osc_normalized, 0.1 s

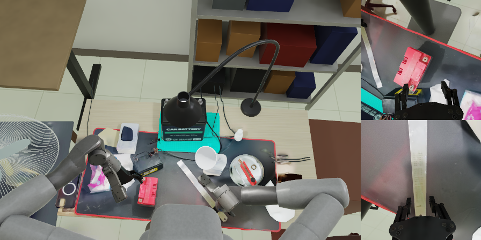R 219 -131 13, 0 -1 -100, 67 -74 0, 40. L 268 227 133, -22 -38 -90, -46 85 -24, 70. Camera 29 24 1251, 44 3 -90, 7 -100 1

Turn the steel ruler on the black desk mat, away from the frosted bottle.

[0.000, 0.003, 0.000, 0.002, -0.004, 0.001, -0.16, 0.000, 0.000, 0.000, 0.000, 0.000, 0.000, -0.96]
